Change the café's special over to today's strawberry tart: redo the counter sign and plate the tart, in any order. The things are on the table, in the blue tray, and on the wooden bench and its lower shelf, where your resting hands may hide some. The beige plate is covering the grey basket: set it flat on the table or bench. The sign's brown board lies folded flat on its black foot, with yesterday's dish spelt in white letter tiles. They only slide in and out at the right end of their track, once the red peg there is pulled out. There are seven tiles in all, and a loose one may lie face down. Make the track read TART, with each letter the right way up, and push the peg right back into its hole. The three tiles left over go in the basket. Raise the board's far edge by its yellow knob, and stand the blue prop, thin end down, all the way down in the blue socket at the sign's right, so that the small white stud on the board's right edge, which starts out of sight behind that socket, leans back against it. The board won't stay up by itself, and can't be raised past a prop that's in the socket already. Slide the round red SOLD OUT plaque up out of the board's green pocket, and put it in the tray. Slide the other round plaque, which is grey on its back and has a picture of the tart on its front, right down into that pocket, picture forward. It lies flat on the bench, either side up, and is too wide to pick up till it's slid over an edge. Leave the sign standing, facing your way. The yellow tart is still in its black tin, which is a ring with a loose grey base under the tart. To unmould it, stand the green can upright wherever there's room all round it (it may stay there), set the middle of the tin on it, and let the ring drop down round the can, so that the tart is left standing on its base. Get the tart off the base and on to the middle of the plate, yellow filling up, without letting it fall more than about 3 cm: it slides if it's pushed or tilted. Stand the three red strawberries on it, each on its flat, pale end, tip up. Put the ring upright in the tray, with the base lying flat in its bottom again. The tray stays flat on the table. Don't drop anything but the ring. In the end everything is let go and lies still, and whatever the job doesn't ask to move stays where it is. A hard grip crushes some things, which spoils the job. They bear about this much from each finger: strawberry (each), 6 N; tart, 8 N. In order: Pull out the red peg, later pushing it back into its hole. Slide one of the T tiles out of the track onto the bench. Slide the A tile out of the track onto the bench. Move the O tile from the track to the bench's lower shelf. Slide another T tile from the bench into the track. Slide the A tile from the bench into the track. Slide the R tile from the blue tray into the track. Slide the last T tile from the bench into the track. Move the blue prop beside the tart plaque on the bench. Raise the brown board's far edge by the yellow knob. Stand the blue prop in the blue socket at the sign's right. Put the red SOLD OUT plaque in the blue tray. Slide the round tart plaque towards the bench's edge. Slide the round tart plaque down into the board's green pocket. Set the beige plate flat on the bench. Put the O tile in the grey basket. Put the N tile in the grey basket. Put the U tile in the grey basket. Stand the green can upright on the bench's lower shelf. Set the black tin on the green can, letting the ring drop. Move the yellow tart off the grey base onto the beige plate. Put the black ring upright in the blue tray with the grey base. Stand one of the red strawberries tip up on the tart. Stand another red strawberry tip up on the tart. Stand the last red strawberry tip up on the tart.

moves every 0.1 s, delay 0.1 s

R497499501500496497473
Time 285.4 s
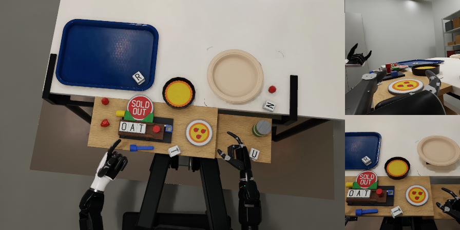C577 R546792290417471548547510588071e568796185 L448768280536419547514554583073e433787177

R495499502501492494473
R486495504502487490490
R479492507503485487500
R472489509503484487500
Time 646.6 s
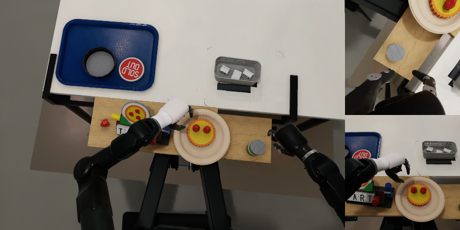C577 R588776290479598508452483586032e636736209 L508775307550583477551492586039e428761260

L457484502501486498500e483510482
L461488501500488499500e490513482
L475492500499491497500
L475493501500491497500
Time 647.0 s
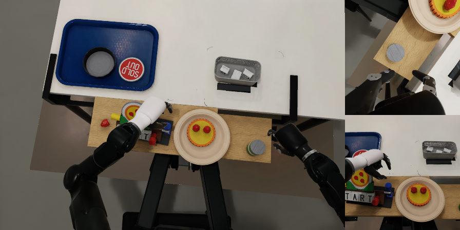C577 R588776290479598508452483586032e636736209 L492768308557582488533491594039e420763254

L467492501500490497500
L459491502500488498500e487508482
L473496501500492499500e498510487
L475497501501492497500
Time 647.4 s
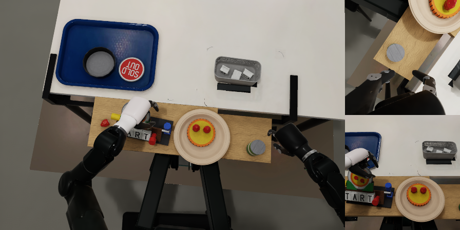C577 R588776290479598508452483586032e636736209 L481764309560580496521490597039e416764250

L471497500501492496500
L462496501501489497500
L471498501500491498500e496508486
L471500502501491498500e498510485
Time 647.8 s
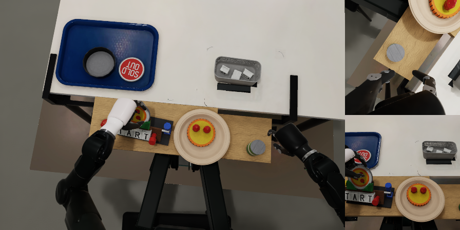C577 R588776290479598508452483586032e636736209 L470763310563578503510488599039e413767245

L467502502501489498500
L461504501501487498500
L473503500501492498500
L471507501500490499500e503511485
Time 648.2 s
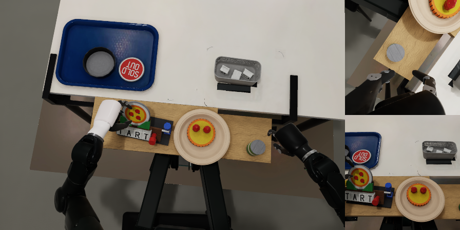C577 R588776290479598508452483586032e636736209 L459763310564576512497487599039e412770239

L468510502499487498500e508515485
L470512500498487497500
L472518499497487497500
L469522500496485498500
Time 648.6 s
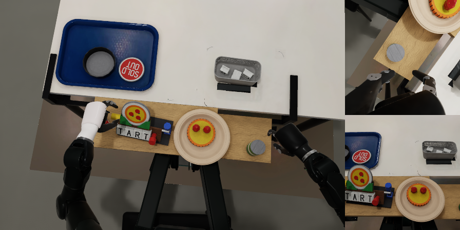C577 R588776290479598508452483586032e636736209 L447765311563574523481486597039e412773234

L474521500496487499500e519517489
L479524500496488498500e524519490
L483530500496488497500
L483533499496487498500
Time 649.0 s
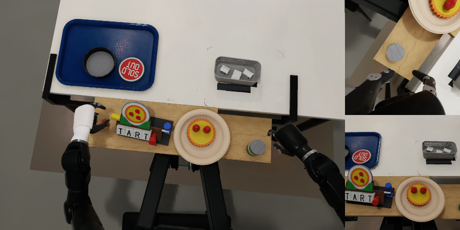C577 R588776290479598508452483586032e636736209 L436774312558575531461492592039e419779229

L487535498496489499500e526517488
L491534499496492498500e531517491
L497531499496494497500
L496525499497494498500
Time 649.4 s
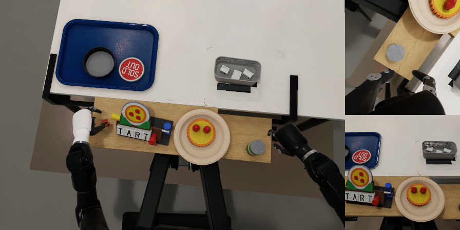C577 R588776290479598508452483586032e636736209 L432785312555576535451496587039e426784225

L496518499498496499500
L497515499498497499500e525508500
L498513499499497500500e529508502
L504512500499497498500
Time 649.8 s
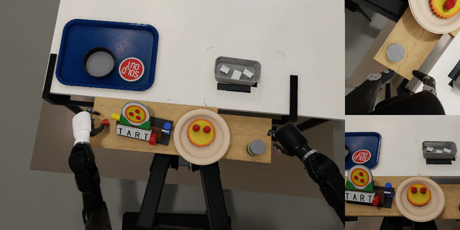C577 R588776290479598508452483586032e636736209 L429792312553577536446498584039e431787224

L504509502
L500508501
L499507501500499500500e516503502
L500508500499498499500e519503503
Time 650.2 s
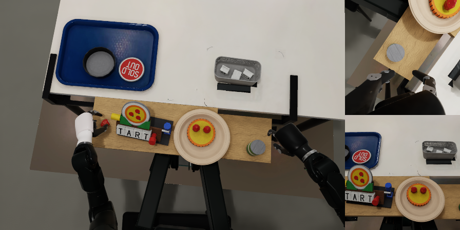C577 R588776290479598508452483586032e636736209 L430796312553577536445499583039e437788224

L503506501
L502502502
hold
hold
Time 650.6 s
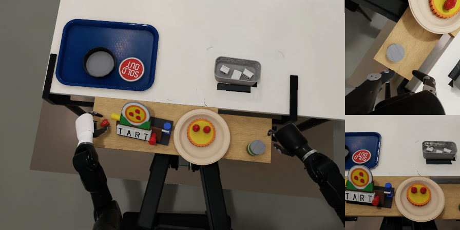C577 R588776290479598508452483586032e636736209 L430798312554576536443501582039e441789224

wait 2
L502508500
L503517498
L503523497
L502526496
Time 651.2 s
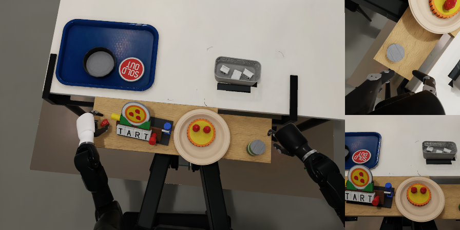C577 R588776290479598508452483586032e636736209 L430800313553576537443499582039e442789223

L500515498
L500506500500501500500
L500500501501501500482e504500503
L500500501500501500482e504500502
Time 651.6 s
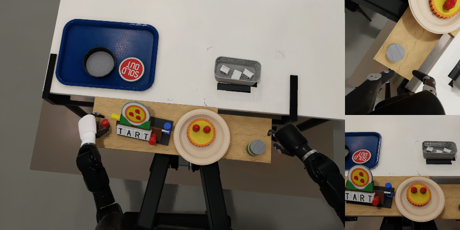C577 R588776290479598508452483586032e636736209 L430805312553577536444499583036e443790222

L500501500500500500492
hold
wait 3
L499490499
L499480499
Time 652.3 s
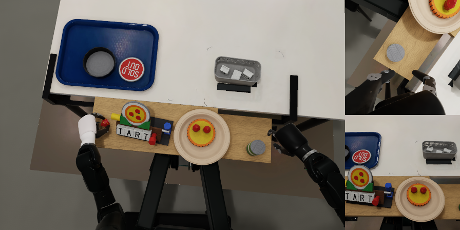C577 R588776290479598508452483586032e636736209 L430805312553577536444500583027e444790222

L498472501
L498469503
L496479503
L496489503
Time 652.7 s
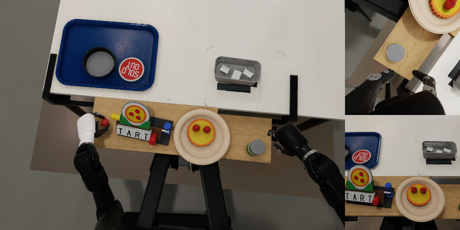C577 R588776290479598508452483586032e636736209 L431797312554577535445500584027e443789224

L497497501
L498498500
L498498500
L498498501
hold
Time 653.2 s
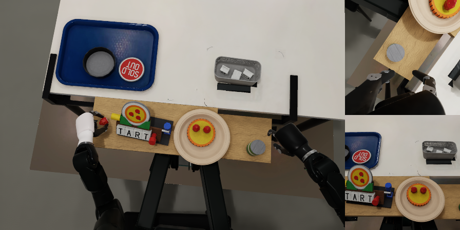C577 R588776290479598508452483586032e636736209 L431796312553577536445500583027e442789225

hold
hold
hold
L501495492501503503500
L502490485502506505500
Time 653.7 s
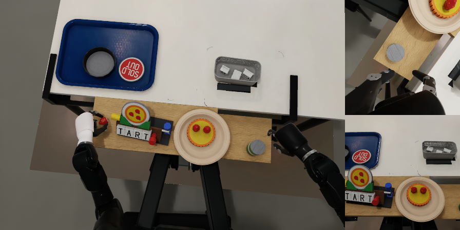C577 R588776290479598508452483586032e636736209 L431794312553577536445499583027e442789224

L506485479505510509500
L510485475506512513500
L516487475507513514500
L520490477506514513500e483502471
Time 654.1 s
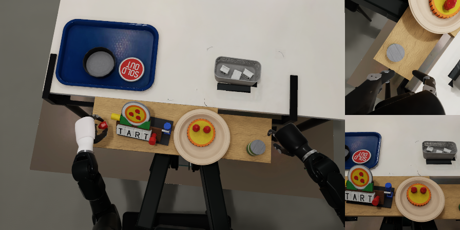C577 R588776290479598508452483586032e636736209 L433788305548580536456486589027e439790219

L523493479506514513500e482501473
L522494481506514515500
L525496482506514514500
L527496484507514514500
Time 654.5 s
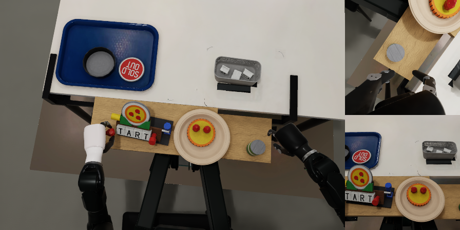C577 R588776290479598508452483586032e636736209 L442784298539585535477472593027e434790211

L529497485507514513500
L531498485506514513500e490498484
L532498487506514513500e486497487
L532499487506515513500
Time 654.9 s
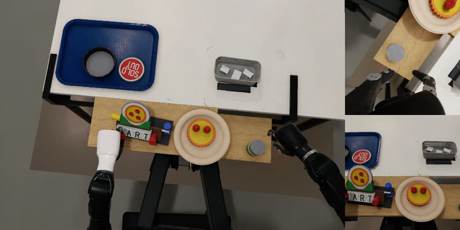C577 R588776290479598508452483586032e636736209 L452782294530588538500460592027e433791205

L533499489507514513500
L534499490507515513500
L536499490507515512500e484495502
L536500491507515512500e480493506
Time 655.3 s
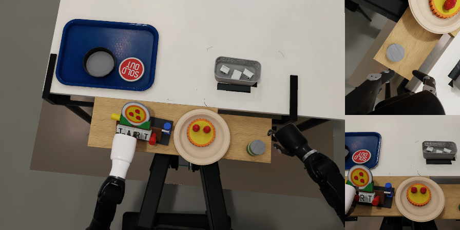C577 R588776290479598508452483586032e636736209 L464781290520588542524454585027e430790204

L534502491507515514500
L535502493507515513500
L537501494506515512500e491495519
L536502495506515513500e489493526
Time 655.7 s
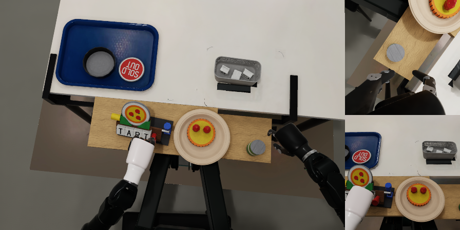C577 R588776290479598508452483586032e636736209 L476781287513587547547453574027e427789206

L535501497507515514500
L535502497507515513500
L536502498507515513500e498493531
L536503498507515513500e497490537
